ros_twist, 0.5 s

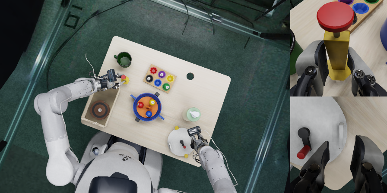R 310 -334 94, 27 22 -94, 62 -78 0, 29. L 499 178 103, 55 -77 -32, -81 -58 0, 26. Camera 334 -13 1535, 8 3 -100, 34 -94 0

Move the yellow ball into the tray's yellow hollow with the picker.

right_twist: {linear: {x: 0.000, y: 0.000, z: 0.000}, angular: {x: 0.00, y: 0.00, z: 0.00}}
right_gripper: {position: 0.030}
left_twist: {linear: {x: 0.001, y: -0.001, z: 0.099}, angular: {x: 0.00, y: 0.00, z: 0.00}}
left_gripper: {position: 0.000}
